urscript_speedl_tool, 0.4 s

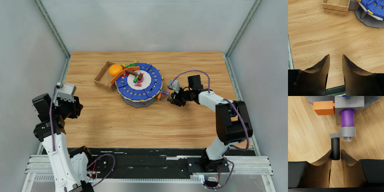R 153 893 482, -70 66 29, 40 1 92, 17. L -325 723 372, 20 54 82, 97 1 -25, 27. Camera 941, -2 86 50, 100 2 0

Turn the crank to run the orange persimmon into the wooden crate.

speedl(in_tool([0.001, 0.000, -0.001, 0.00, 0.00, 0.00]), a=5) # right
rq_move(255) # right
speedl(in_tool([0.000, 0.000, 0.000, 0.00, 0.00, 0.00]), a=5) # left
rq_move(176) # left
